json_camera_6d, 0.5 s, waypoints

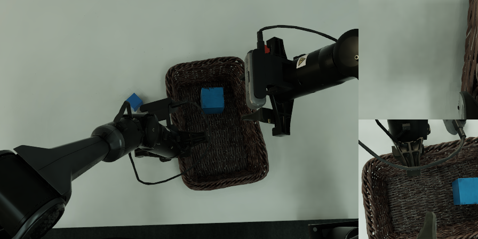R 125 -40 638, -52 20 83, 0 -97 23, 69. L 8 71 809, 37 24 90, 92 -23 -32, 20. Camera 847, 0 -25 -97
{"right": {"position": [0.125, -0.040, 0.638], "rotation": [-0.856, -0.119, -0.504, -0.002, -0.972, 0.233], "gripper": 0.069}, "left": {"position": [0.008, 0.071, 0.809], "rotation": [-0.132, -0.943, 0.306, 0.919, -0.232, -0.320], "gripper": 0.020}}

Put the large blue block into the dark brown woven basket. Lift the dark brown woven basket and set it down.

{"right": {"position": [0.126, -0.039, 0.638], "rotation": [-0.858, -0.115, -0.500, -0.005, -0.972, 0.233], "gripper": 0.070}, "left": {"position": [-0.014, 0.061, 0.767], "rotation": [-0.139, -0.939, 0.314, 0.921, -0.239, -0.306], "gripper": 0.048}}
